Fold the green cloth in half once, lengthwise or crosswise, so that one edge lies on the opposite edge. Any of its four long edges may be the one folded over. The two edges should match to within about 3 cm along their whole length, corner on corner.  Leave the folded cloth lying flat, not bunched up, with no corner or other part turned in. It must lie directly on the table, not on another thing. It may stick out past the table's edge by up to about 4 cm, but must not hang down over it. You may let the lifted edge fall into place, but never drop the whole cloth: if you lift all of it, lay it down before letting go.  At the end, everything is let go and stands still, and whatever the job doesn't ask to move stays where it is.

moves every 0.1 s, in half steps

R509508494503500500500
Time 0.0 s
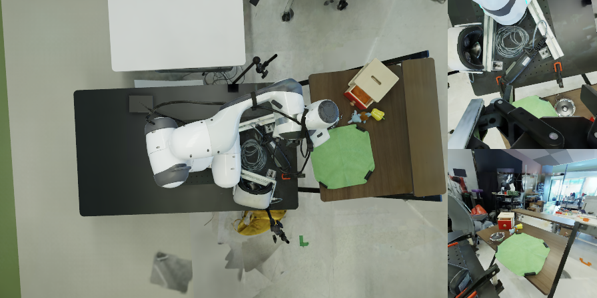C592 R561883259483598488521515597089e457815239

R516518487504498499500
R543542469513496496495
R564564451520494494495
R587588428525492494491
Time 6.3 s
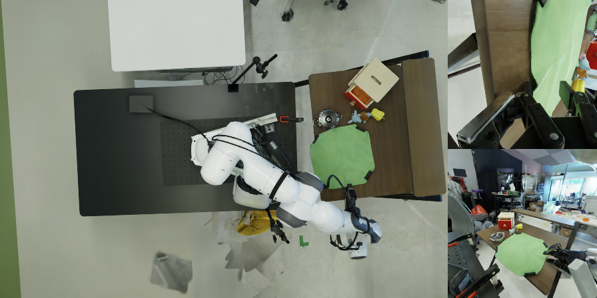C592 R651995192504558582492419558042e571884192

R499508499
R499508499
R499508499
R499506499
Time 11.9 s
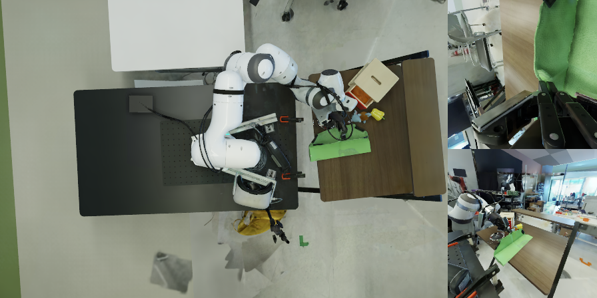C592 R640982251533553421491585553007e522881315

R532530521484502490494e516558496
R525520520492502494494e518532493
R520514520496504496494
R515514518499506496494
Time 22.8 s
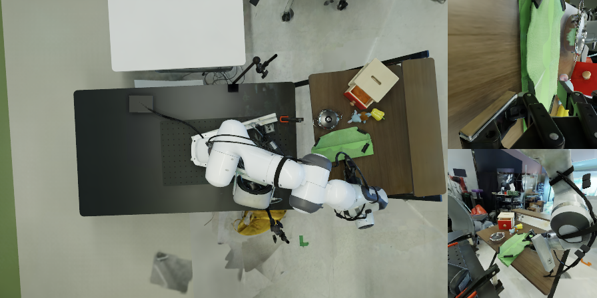C592 R647993227491557582491418557036e578868210

R504506499
hold
hold
R501496501
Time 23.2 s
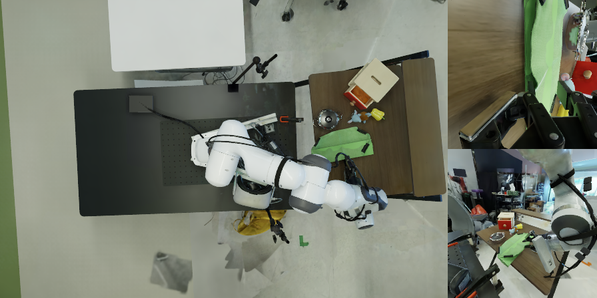C592 R647994227491557582491418556036e578870209

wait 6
R497498500
R496498504
R496498507
R496502510499500501486
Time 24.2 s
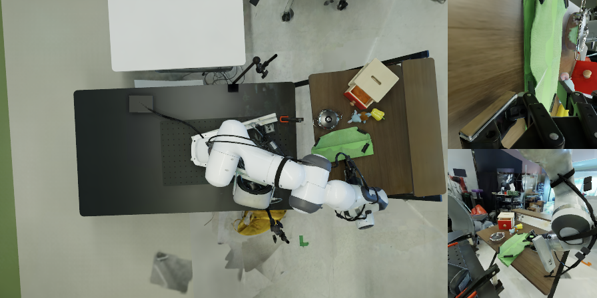C592 R648994227491556582490418556035e578870209

R494508511499500501486
R494510511499500501480
R494512508497500500489
R496510507497500500478
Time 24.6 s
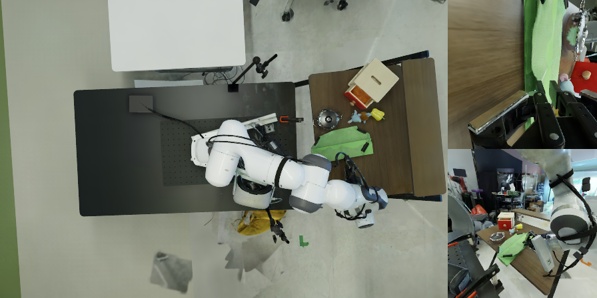C592 R647994228491556582490417555014e578870209

R497510506497500500485
R497510503497500500487
R497510503497500500491
R497510503497500500491
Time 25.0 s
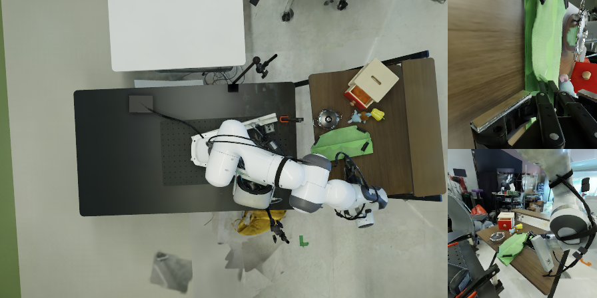C592 R647994228491556582490417555010e578870210

R499510501497500500491
R500508500
R501508499
R501506499
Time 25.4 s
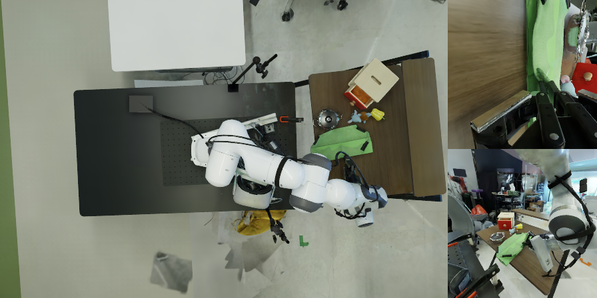C592 R647995229491557582491418556010e578870210

R501504499
hold
hold
hold
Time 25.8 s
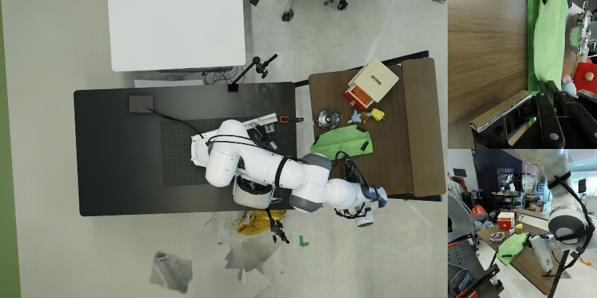C592 R647995229491557582491418556010e579870210

hold
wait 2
R500496497496500499491
R500492497492500497491
R500482500479500496491
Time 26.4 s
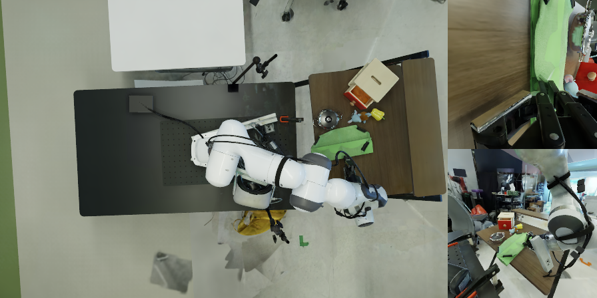C592 R648996228491559580490419558010e579869211

R497466503466500494491
R494450506453500493491
R489434506446500491491
R483428506442500493491
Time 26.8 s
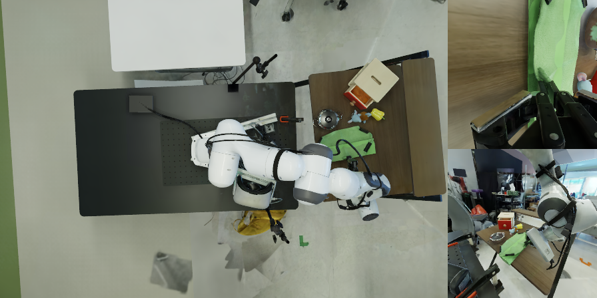C592 R651993227495576565485435575009e578857221

R476428504441502494491
R470434504439502496491
R465442504439502496491
R465448510439502496491
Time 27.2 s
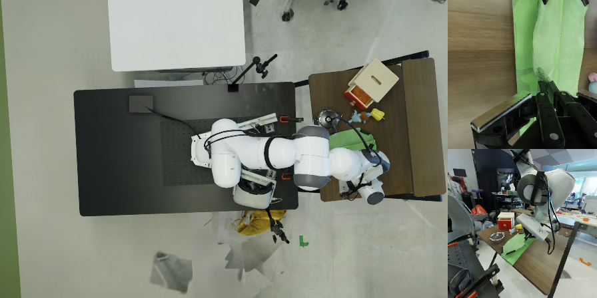C592 R651986228500592538483462591009e573843236

R466452517438502494491
R467458524439502493491
R470462532439502493491
R472468537439502493491
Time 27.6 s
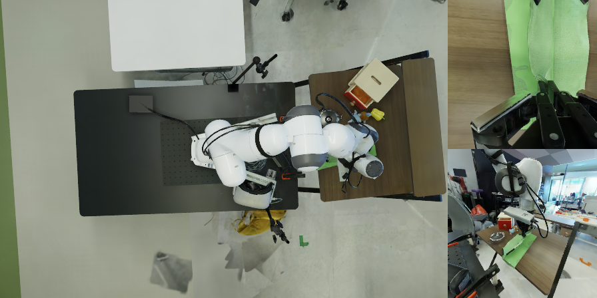C592 R649982232505600507482494598009e566836253

R474472537441502491491
R479480535439504490491e444510637
R481488532439504490491
R486498528438504488491
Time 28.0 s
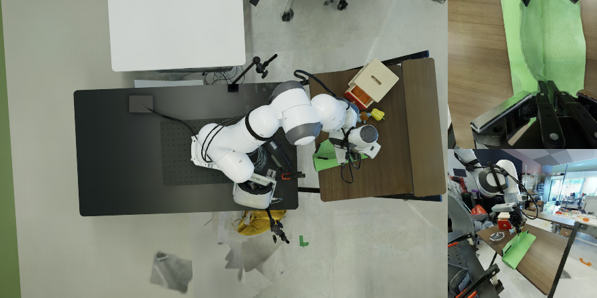C592 R645978239509597478482523596009e557837273

R493506524435502488491
R499514521434502487491
R500518520431502487491
R501522518429502488491
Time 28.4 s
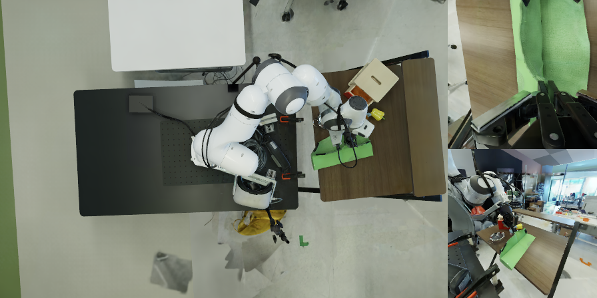C592 R643979245514586451484551585009e546849295

R508524517429502488491
R514526514432502488491
R516526510434502487491
R516524504442502490492
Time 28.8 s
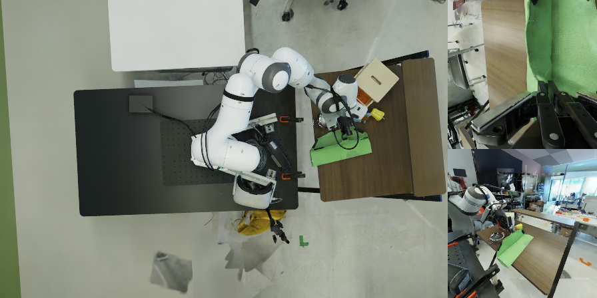C592 R641982250519568429487574566009e534869309

R516520501448502490492
R516514496460504491492
R513508493470504493492e507556499
R510504490480504497492e517528494
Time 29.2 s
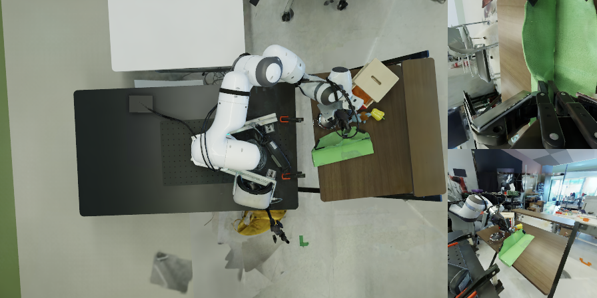C592 R643984251522553419490584553009e530882313

R504502490487506499492
R500502492493508501492
R500502492496508501492
R500504492496506501492
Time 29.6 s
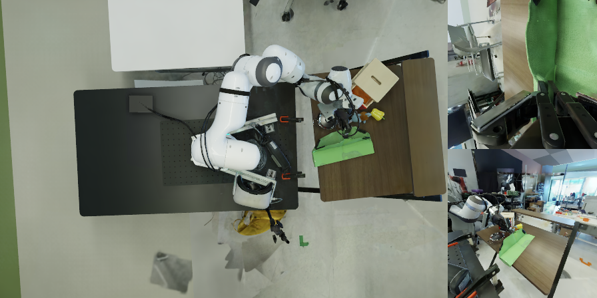C592 R643984251523551417490586551009e530884313

R499504490496506501492
R499506493496506501492
R497508497
R497510500
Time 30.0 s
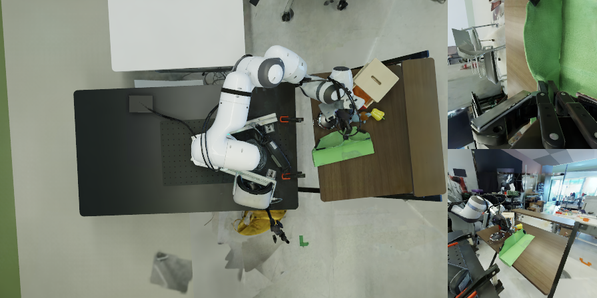C592 R644984250520549416491587549009e532884312

R497506503
R496504501
R496502501
R496502501
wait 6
R496502504
R496506507
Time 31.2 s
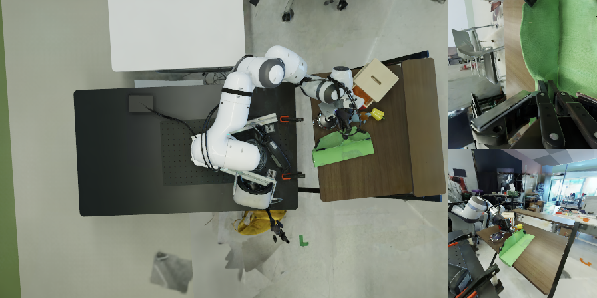C592 R644985250520549415491587549009e532884312

R496506510
R496508510
R497506506e506492497
R499504504e508492497
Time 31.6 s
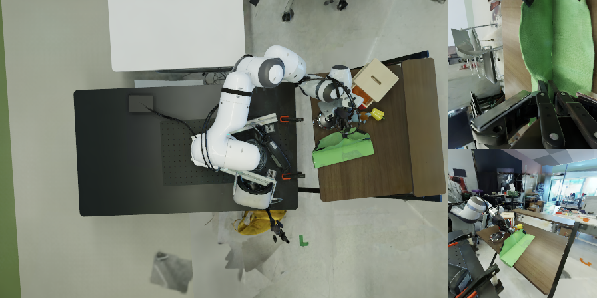C592 R643985252521550416491587549009e532884312

R500502503501502501518
R501500504501502501518
R503494506501502501523
R506488509501502501514
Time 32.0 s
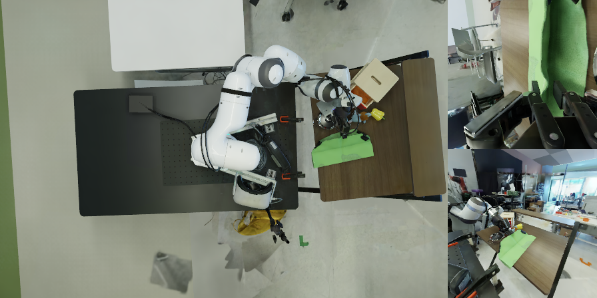C592 R642987252521549415491587548026e532884312

R504474516501502501510
R504464521
R496432533506502500518
R487404541510502501514
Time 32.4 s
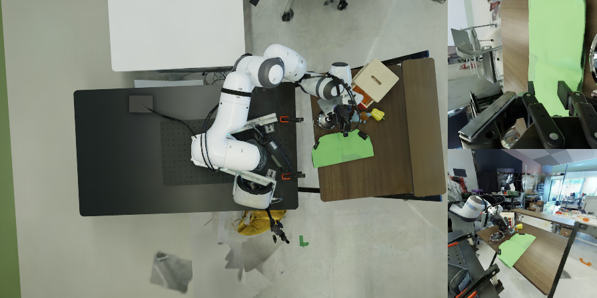C592 R643983256521550416491586549041e531880312

R469384531527502504528e470348490
R449376517540500509519e466304472
R432384494554500514528
R422396478565498517523
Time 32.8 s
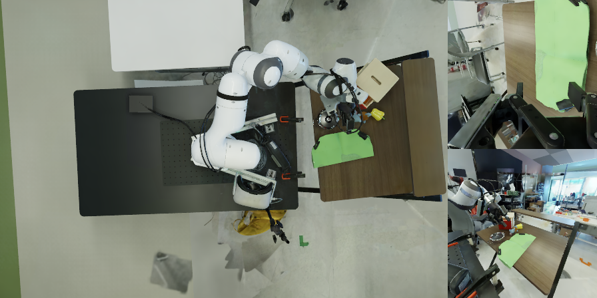C592 R640967259520562424492578562067e528861309

R420414470566498519523
R418430471566496516515
R429452483555496513509
R442468493544496510500
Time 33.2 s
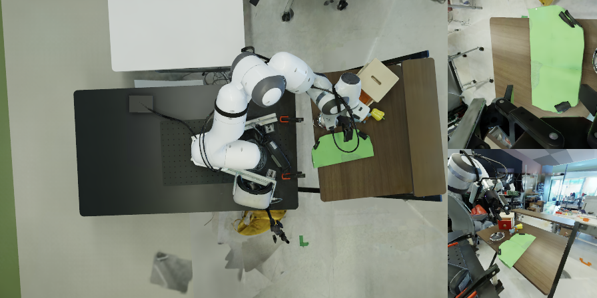C592 R631957254514581443488559580088e527835297

R460484500530496507500
R477492503520494503500
R490496501511494500500
R497496497507494499500
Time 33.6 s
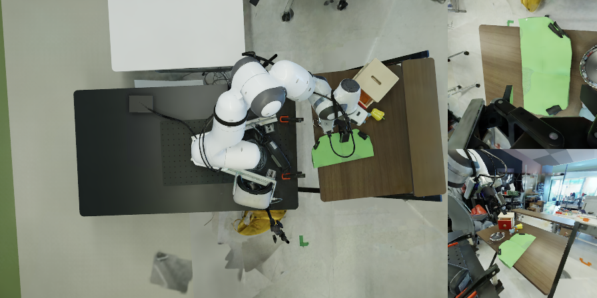C592 R627956255512586450486552585089e526828291

R501496496504496499500
R503496497504496499500
R501494496
R500494497
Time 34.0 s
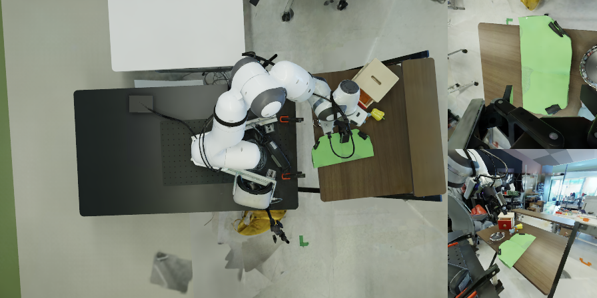C592 R628956254513586451485551585089e526827290

R499494499
hold
hold
hold
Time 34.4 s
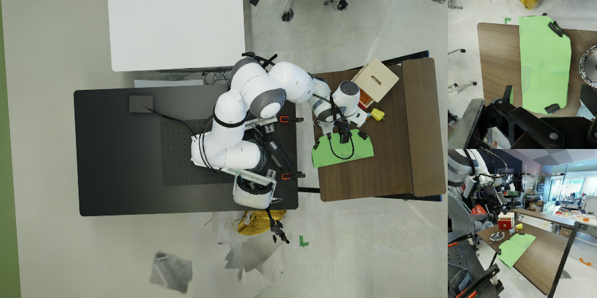C592 R627955254513587452485549586089e526826290

hold
hold
hold
hold
